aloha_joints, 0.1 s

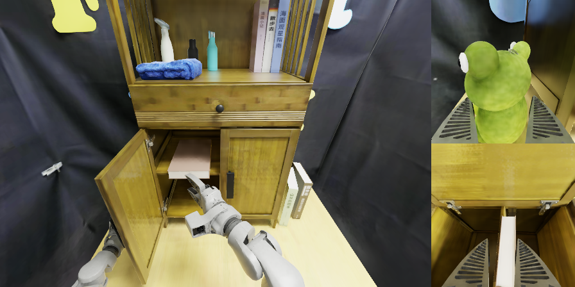R joints -65 -11 -31 -120 -88 2 18, 539 121 371, 82 57 -11, 9 7 99, 55. L joints 47 25 12 -45 -31 -28 -11, 640 410 103, 97 0 -26, 0 -100 0, 119. Base. Camera 52 23 822, 87 0 -50, 0 -100 -1
[0.825, 0.433, 0.202, -0.784, -0.534, -0.480, -0.190, 0.99, -1.127, -0.193, -0.534, -2.091, -1.534, 0.037, 0.315, 0.46, 0.000, 0.000, 0.000]

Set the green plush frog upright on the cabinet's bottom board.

[0.824, 0.433, 0.202, -0.784, -0.534, -0.481, -0.190, 0.98, -1.128, -0.193, -0.535, -2.093, -1.534, 0.037, 0.315, 0.44, 0.000, 0.000, 0.000]
